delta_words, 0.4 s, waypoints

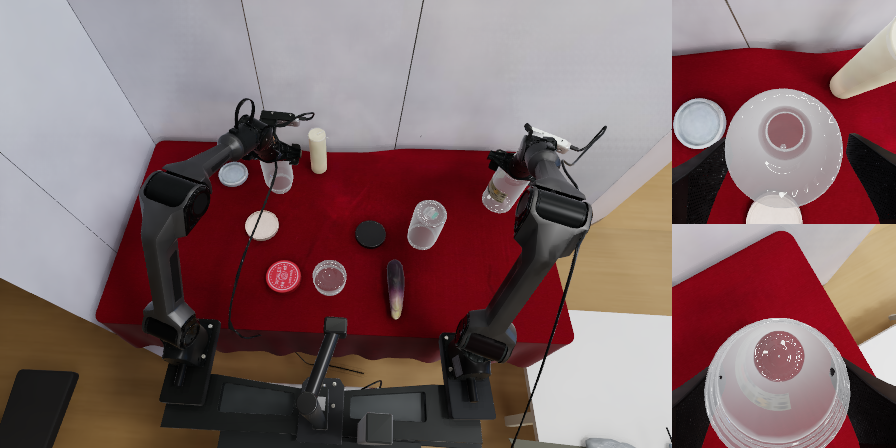R 474 836 635, 22 89 39, 86 1 -51, 88. L -169 832 691, 5 90 44, 99 1 -13, 100. Camera 976, 0 87 50, 100 0 0

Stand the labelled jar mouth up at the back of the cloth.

R down 5 tipaway 0 close 13 L left 4 down 14 away 6 ccw 1 open 1
